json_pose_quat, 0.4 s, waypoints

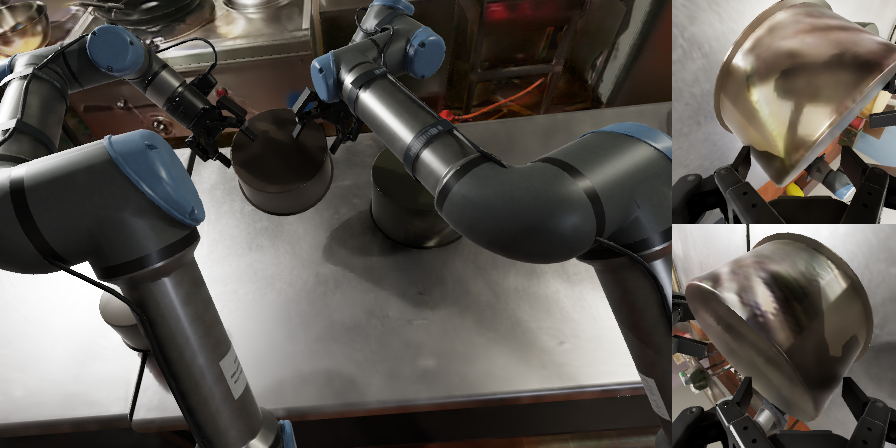R 664 151 230, -39 56 -73, 19 -73 -66, 88. L 640 297 236, -24 -67 -70, 12 -73 67, 88. Camera -18 -7 827, 61 12 -78, 7 -99 -10
{"right": {"position": [0.664, 0.151, 0.230], "rotation": [0.333, -0.917, -0.160, 0.153], "gripper": 0.088}, "left": {"position": [0.640, 0.297, 0.236], "rotation": [0.364, 0.922, 0.013, -0.133], "gripper": 0.088}}

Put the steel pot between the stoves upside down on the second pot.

{"right": {"position": [0.663, 0.139, 0.242], "rotation": [0.337, -0.913, -0.154, 0.168]}, "left": {"position": [0.643, 0.276, 0.245], "rotation": [0.367, 0.918, 0.014, -0.151]}}
